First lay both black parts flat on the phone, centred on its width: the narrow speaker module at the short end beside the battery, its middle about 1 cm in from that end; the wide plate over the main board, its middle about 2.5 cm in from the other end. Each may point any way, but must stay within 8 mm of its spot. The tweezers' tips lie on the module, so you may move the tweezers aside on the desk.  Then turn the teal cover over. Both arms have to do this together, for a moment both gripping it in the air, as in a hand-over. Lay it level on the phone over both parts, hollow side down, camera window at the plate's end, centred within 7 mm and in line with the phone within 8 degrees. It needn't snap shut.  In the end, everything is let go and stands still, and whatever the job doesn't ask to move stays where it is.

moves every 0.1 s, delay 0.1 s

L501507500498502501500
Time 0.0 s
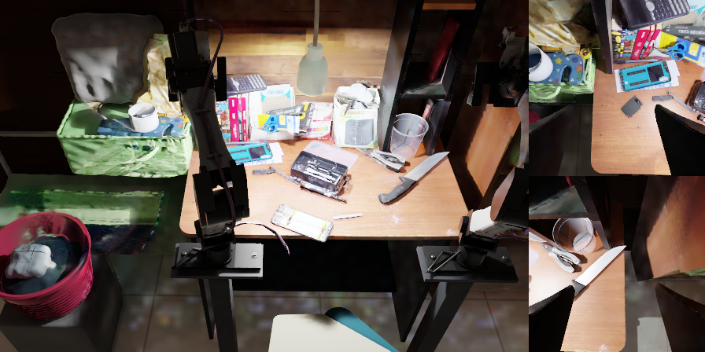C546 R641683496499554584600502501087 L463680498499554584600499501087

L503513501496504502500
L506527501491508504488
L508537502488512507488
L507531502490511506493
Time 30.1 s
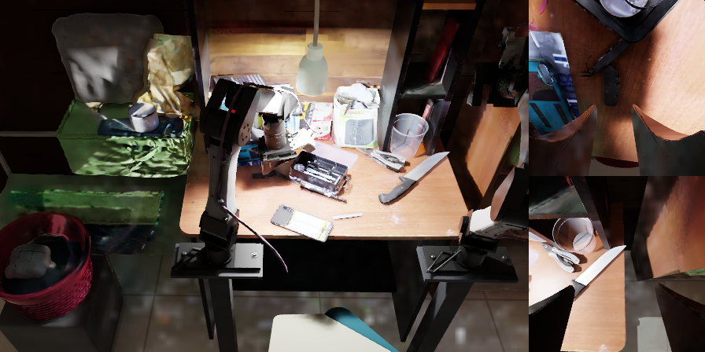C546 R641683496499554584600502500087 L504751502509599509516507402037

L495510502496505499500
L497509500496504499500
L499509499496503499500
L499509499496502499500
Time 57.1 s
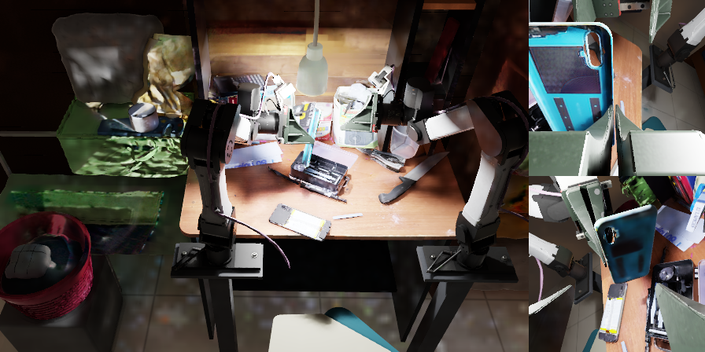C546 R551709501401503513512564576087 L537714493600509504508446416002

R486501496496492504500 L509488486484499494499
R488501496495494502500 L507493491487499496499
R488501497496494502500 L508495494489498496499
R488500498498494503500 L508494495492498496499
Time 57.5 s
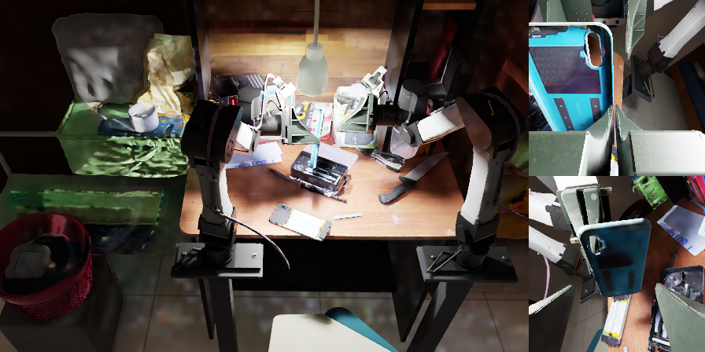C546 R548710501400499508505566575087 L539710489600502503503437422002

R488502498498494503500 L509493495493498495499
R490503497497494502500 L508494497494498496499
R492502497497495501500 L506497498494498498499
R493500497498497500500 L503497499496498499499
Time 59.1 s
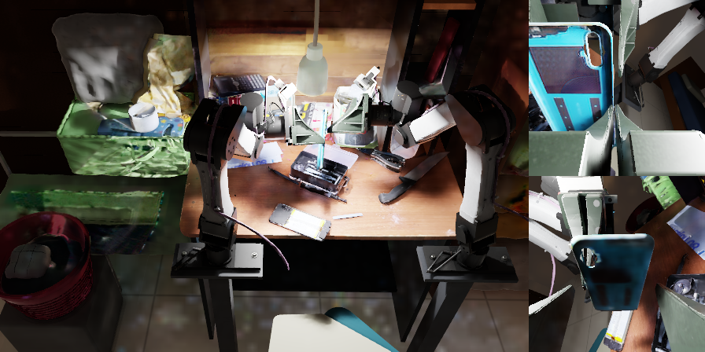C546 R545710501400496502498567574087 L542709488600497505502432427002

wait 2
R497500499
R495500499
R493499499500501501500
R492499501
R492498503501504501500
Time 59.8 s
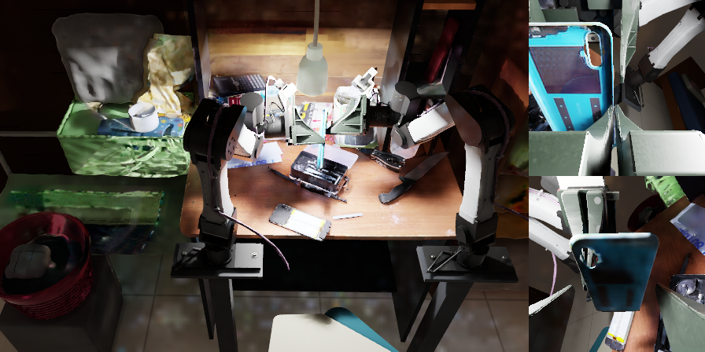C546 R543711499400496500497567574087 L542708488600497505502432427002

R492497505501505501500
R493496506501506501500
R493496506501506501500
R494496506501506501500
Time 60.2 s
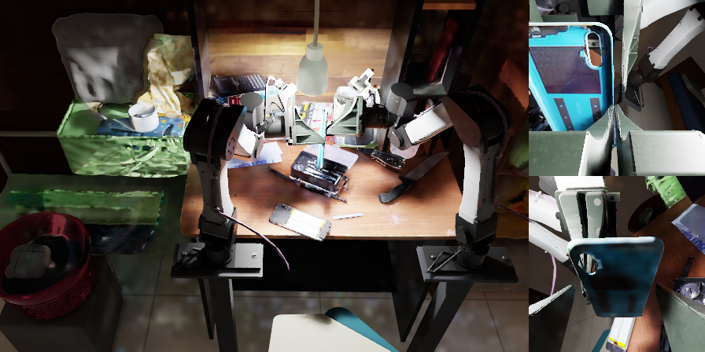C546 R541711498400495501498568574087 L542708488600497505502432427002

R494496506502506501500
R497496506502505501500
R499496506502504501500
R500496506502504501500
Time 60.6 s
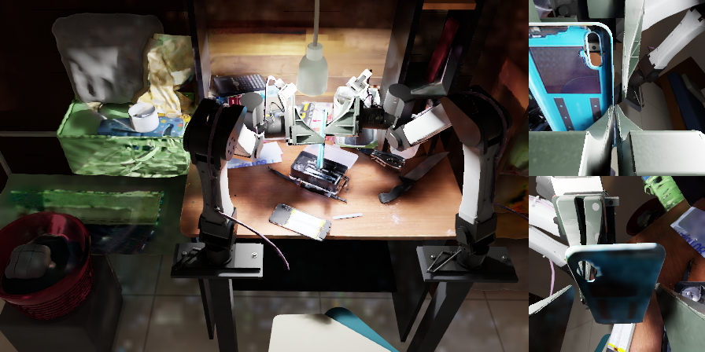C546 R539711499400495503499568573087 L542708488600497505502432427002

R500497505502504501500
R500497505502503501500
R500497504502502501500
R500497502
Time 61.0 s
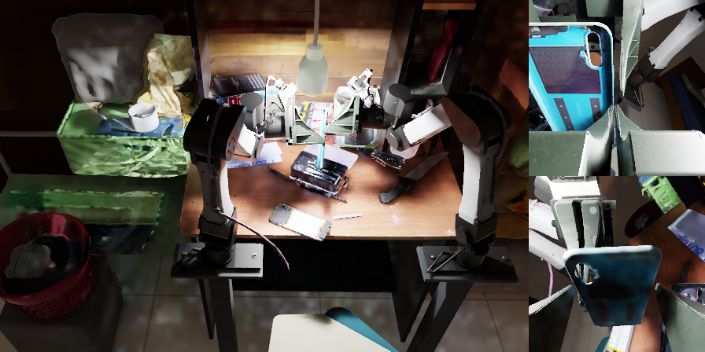C546 R539711500400495505500568574087 L542708488600497505502432427002

R500498501
R500498501
hold
hold
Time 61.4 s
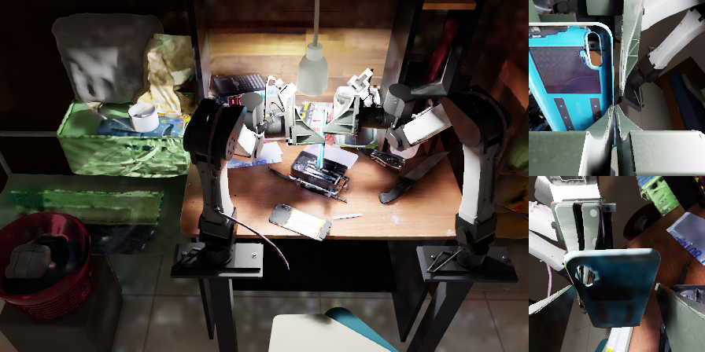C546 R539710500400494506501567574087 L542709488600497505502432427002

R501499500500500500480
R501499500500500500480
R501499500500500500489
R501499500500500500490
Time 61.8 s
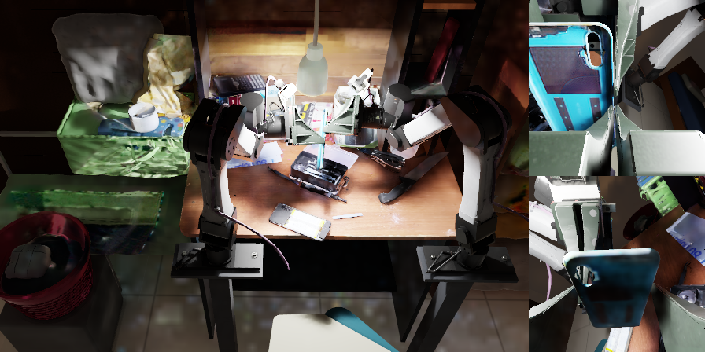C546 R539710500400494506501567574078 L542709488600497505502432427002

R500499500500500500490
R500499500500500500490
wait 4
L500500500500500500523
L500500500500500500523
L500500500500500500517
hold
hold
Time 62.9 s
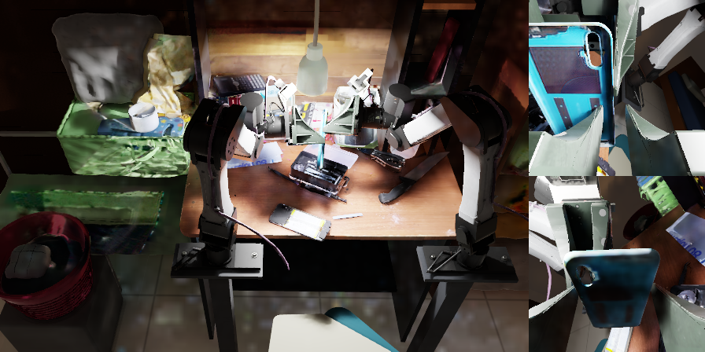C546 R539710500400494506501567574078 L542709488600497505502432427024

hold
L495500500
L490501500
L480500500500499501500
L470500500501499503500
R499503496501500497490 L463496501502498508500
R497507493501499494490 L461492502506498513500
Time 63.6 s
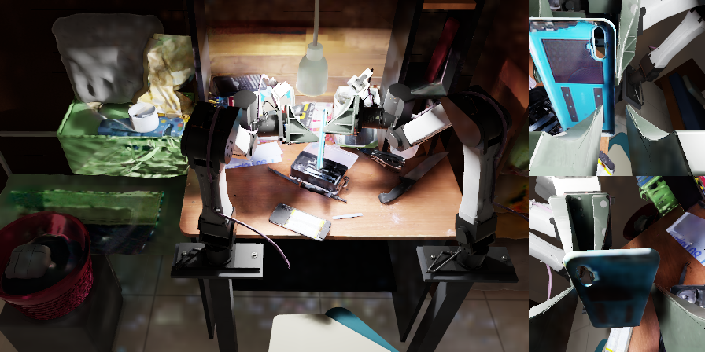C546 R539711500400495506501568574078 L536709488600501507506428431024

R494512486504498489490 L461479508519498516500
R490515480507496485490 L462468517534499517500
R488515479511495482490 L461470523541500519500
R488514483514495482490 L460476527539499521500
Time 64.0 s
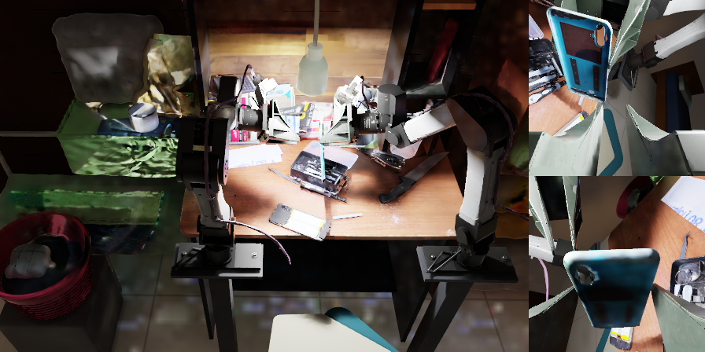C546 R538719494401514503512573567078 L523705486597521509523421443024

R489513487516495482490 L459482530535499524500
R489513488516494482490 L457486530528498525500
R490513489515494481490 L456489528522497526500
R490512489514494481490 L455489526519496526500
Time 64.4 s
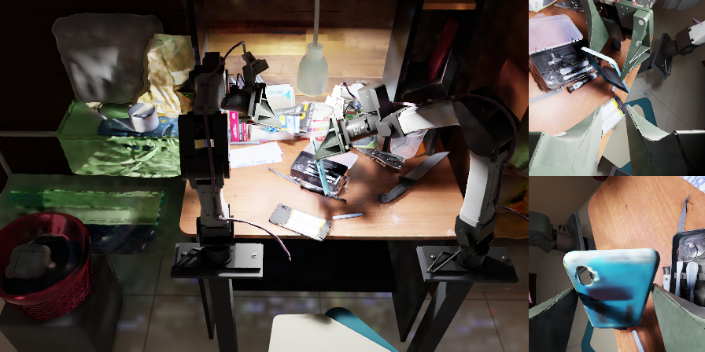C546 R535726487408538497525566571078 L511697490590540519540445427024

R490512490514495481490 L454488524516495526500
R489515489512495480490 L453488523513494525500
R490518488511496479490 L454488521511493524500
R490523488509497477490 L454488520509493524500
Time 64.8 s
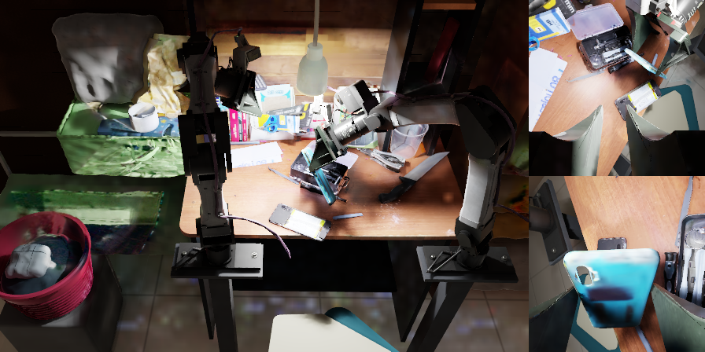C546 R533728481419559495533552579078 L498691495576557530555468423024

R490529487507497476490 L462491517506494520500
R490531486507498475490 L469495515504495515500
R490531485507498475490 L480500511501496509500
R489530484508499475490 L487502508500497505500
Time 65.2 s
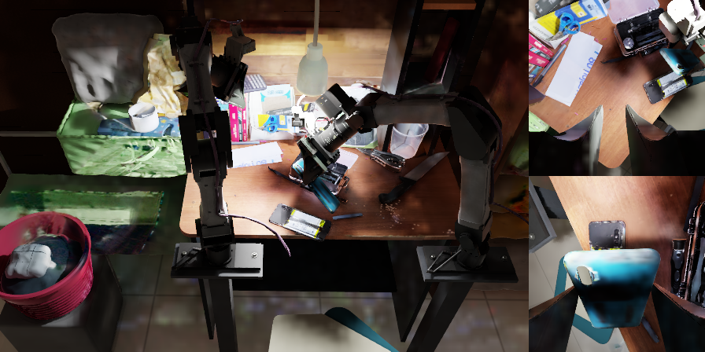C546 R530733474437577495540537584078 L489687498562568539563486424024

R488530485507499475490 L492501507
R488530486507499476490 L494500506
R491525494505501483490 L495499506
R492524496505502484490 L496500506
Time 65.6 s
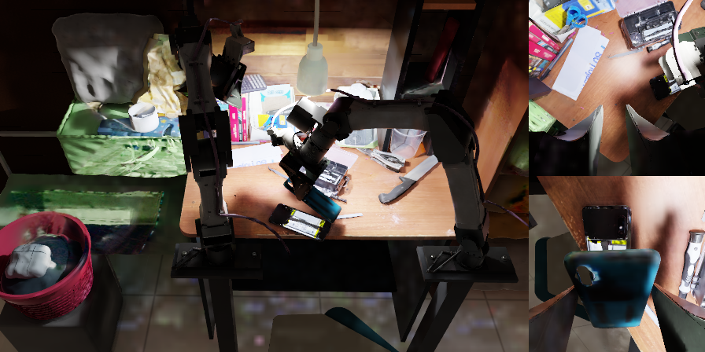C546 R526738467458591498542521588078 L487687498559570540564489424024

R493523496504502484490 L497500505
R490524494503501484490 L498500503
R491525493502501484490
R492523496502502486490
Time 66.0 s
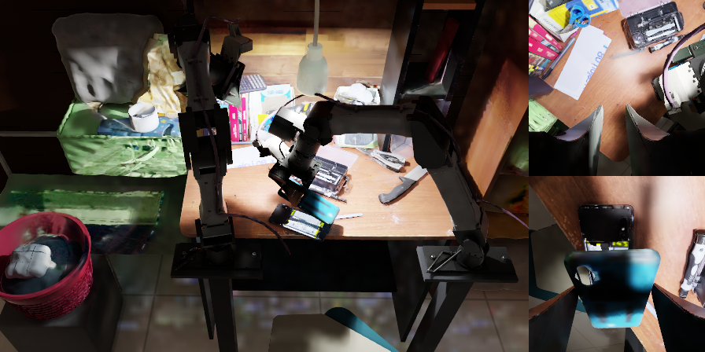C546 R524741465473596501543511590078 L486688500559571540565488425024

R493521498502502488490
R494520498502501488490
R495519498501501490490
R494520498501501490490
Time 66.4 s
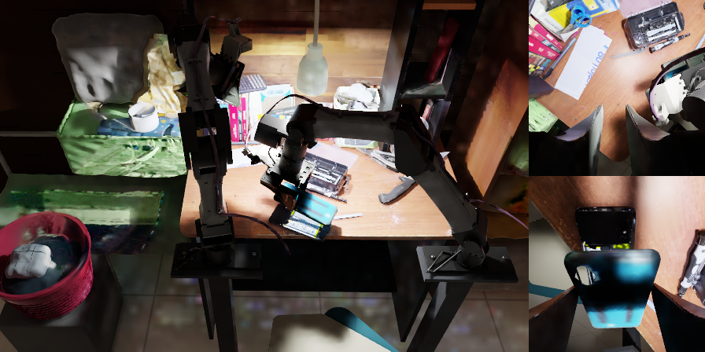C546 R522743464484599503543504590078 L486688500559571540565488425024

R495520498500501489490
R496520498500502491490
R497520498500502494490
R500517497500502496490
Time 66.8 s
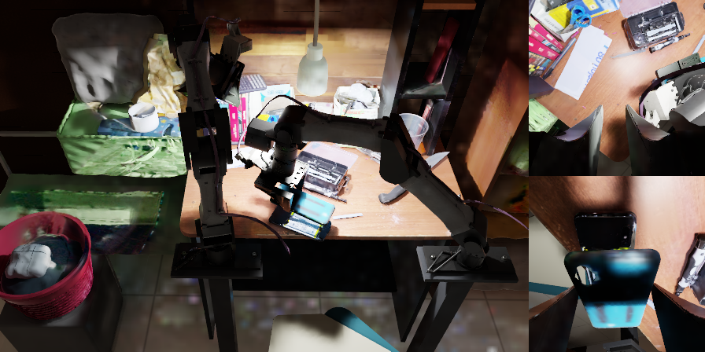C546 R520744465491600504542500591078 L486688500559570540565488425024

R501515497500502497490
R501516496499502496490
R502516496499502496490
R502515496499501496490
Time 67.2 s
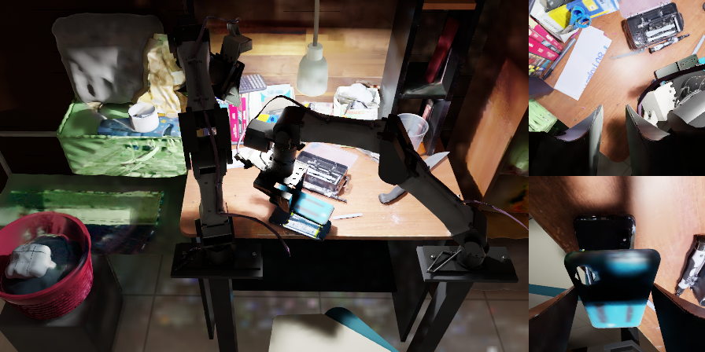C546 R520745465492600505543499590078 L486687500559570540565488425024

R502511497499501497490
R502507499
R502504499
R502503500
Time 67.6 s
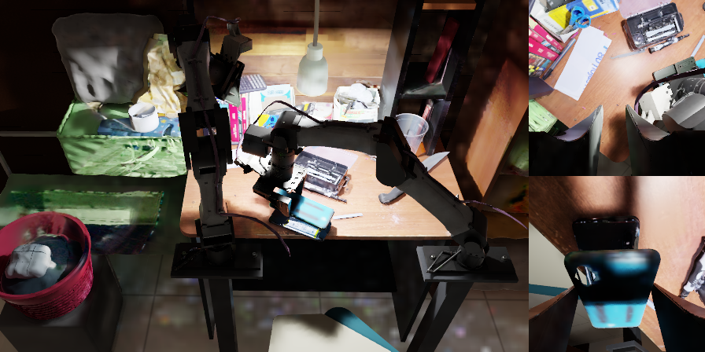C546 R520747464494600504544499590078 L486687500559570540565488425024

R502502500
hold
hold
hold
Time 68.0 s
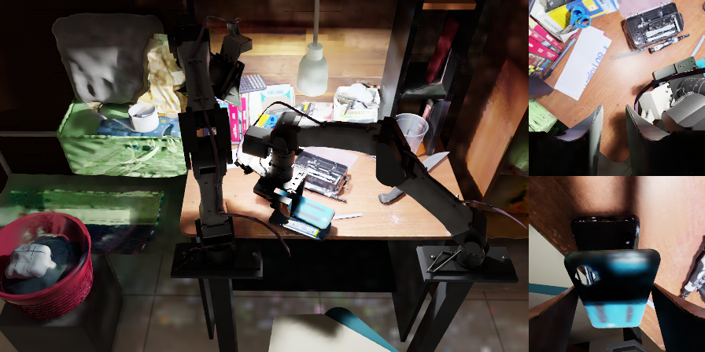C546 R521748464495600504544499590078 L486687500559570540565488425024

hold
hold
R499502499
R497504497499499500490
R497506495
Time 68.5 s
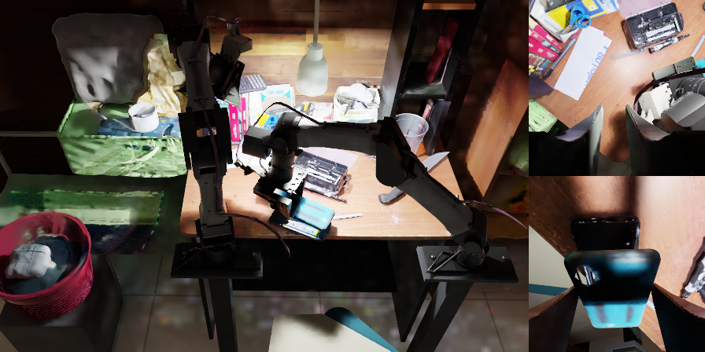C546 R520748464495600504544499590078 L486687500559570540565488425024

R495507494
R495509494
R496512496498499499490
R499515497
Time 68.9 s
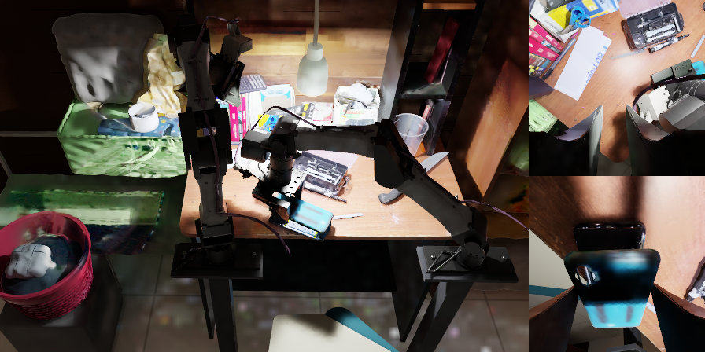C546 R519751463495600504543499590078 L486687500559570540565488425024

R499516497498500498490
R499511498
R499509498498500499490
R499509498
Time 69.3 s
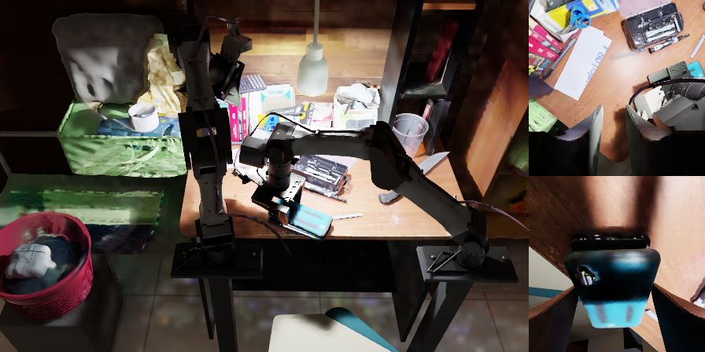C546 R519755463497600503543498590078 L486687500559570540565488425024

R499509498
R498507498498500499490
R499507498
R498506498
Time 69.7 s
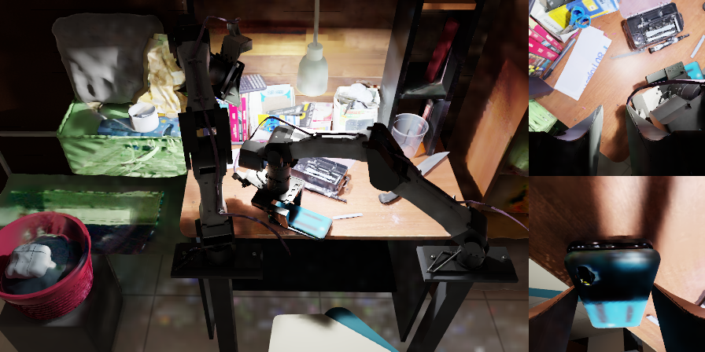C546 R520758463499600503543498590078 L486687500559570540565488425024

R497503498
R497503498
R497503498
R497503498
R497503498
R497503498
R497503499499500500514
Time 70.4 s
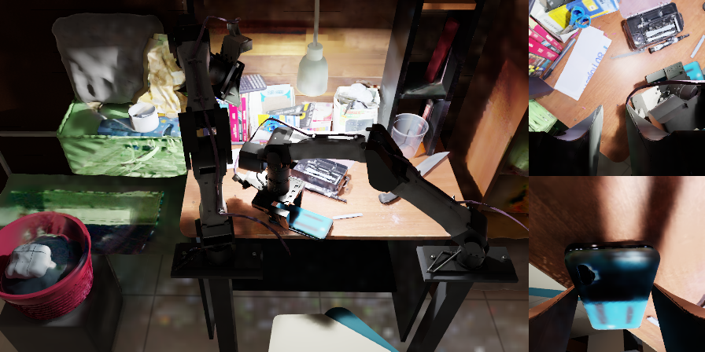C546 R520759463500600502543498590078 L486687500559570540565488425024

R498503499499500500510
R498502499500500500508
R499498499
R499498499
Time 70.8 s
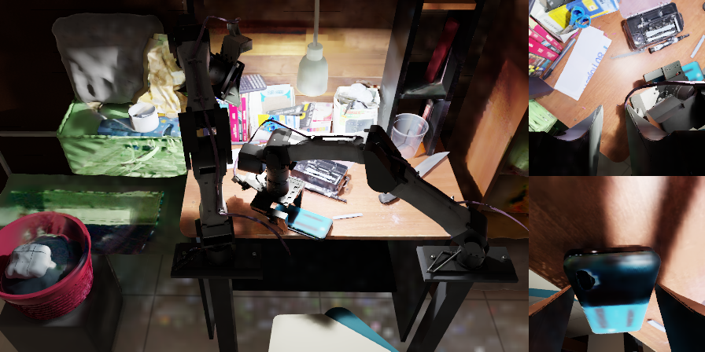C546 R520760463500600502543498590086 L486687500559570540565488425024

R499498499
R499498499
R499498499
R499498499
R499498499
R499498499
R499498499
R499498500
R500498502
R501498503
R501498503
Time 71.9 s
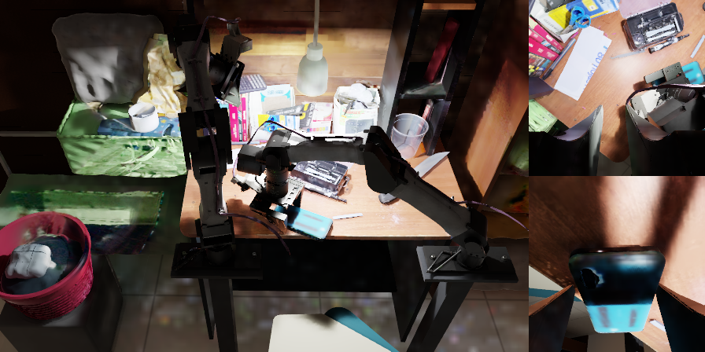C546 R519760462500600502543498590087 L486687500559570540565488425024

R501498503
R500498502
R501498502
R500498502
R501498502
R500498502
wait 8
R500497501
R500494502500500502500
R499492503
R501489503500499502500
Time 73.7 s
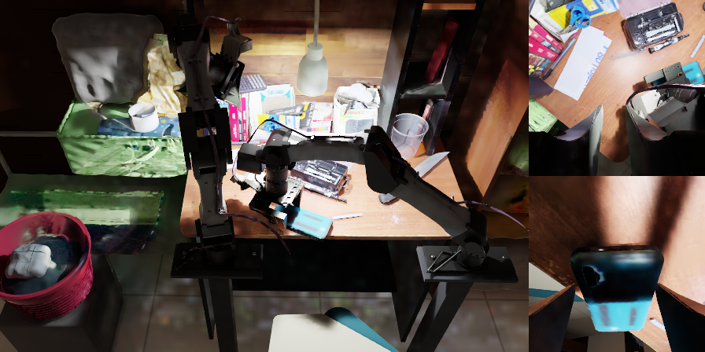C546 R519759462499600502543498590087 L486687500559570540565488425024

R500485503501499503500
R499481503501500504500
R499477503501500505500
R499472503501500506500
R500469503501500506500
R501469502501500505500
